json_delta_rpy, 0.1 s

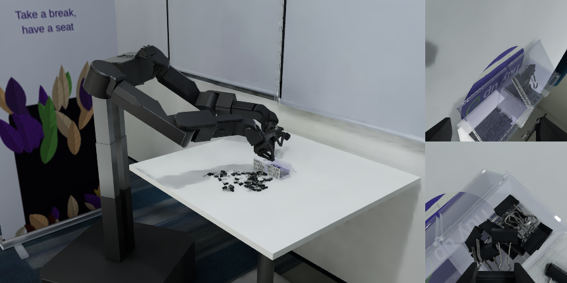R 619 82 83, 53 29 -80, 27 -95 -16, 23. L 598 263 58, 40 -72 -56, 62 -24 75, 60. Camera 987 -1670 802, -32 88 -34, 94 34 0

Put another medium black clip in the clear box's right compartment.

{"right": {"position": {"x": 9.0, "y": 4.7, "z": -1.3}, "rotation": {"roll": 2.8, "pitch": 0.0, "yaw": 0.7}, "grip": 0.20}, "left": {"grip": 0.61}}
